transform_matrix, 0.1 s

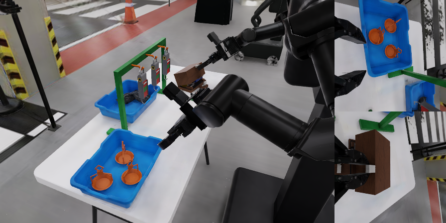R 454 -385 129, 70 -17 -69, -24 -97 -1, 20. L 370 352 162, 60 -6 -80, -9 -100 1, 66. Camera 114 933 721, 32 -76 -57, -92 -39 0
right matrix: 0.673 -0.237 0.701 0.454 -0.169 -0.971 -0.167 -0.385 0.721 -0.006 -0.693 0.129; gripper: 0.020
left matrix: 0.797 -0.086 0.597 0.370 -0.065 -0.996 -0.056 0.352 0.600 0.006 -0.800 0.162; gripper: 0.066

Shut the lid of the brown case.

right matrix: 0.640 -0.237 0.731 0.427 -0.160 -0.972 -0.175 -0.378 0.752 -0.005 -0.659 0.099; gripper: 0.016
left matrix: 0.797 -0.086 0.597 0.370 -0.065 -0.996 -0.057 0.352 0.600 0.007 -0.800 0.162
